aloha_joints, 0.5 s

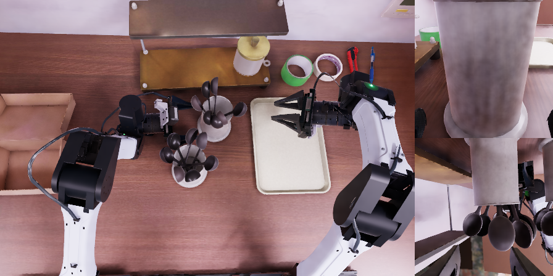R joints -17 126 102 -73 -65 86, 434 -216 172, 21 89 -41, -96 26 7, 41. L joints -12 146 73 60 74 12, 446 -3 54, 9 -99 -6, -100 -9 1, 93. Camera 150 2 864, 29 -5 -96, -1 -100 5
[-0.209, 2.540, 1.271, 1.039, 1.284, 0.212, 0.99, -0.294, 2.198, 1.785, -1.280, -1.142, 1.506, 0.44]

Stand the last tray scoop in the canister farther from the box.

[-0.159, 2.490, 1.227, 0.983, 1.331, 0.273, 1.00, -0.294, 2.198, 1.785, -1.280, -1.142, 1.506, 0.45]
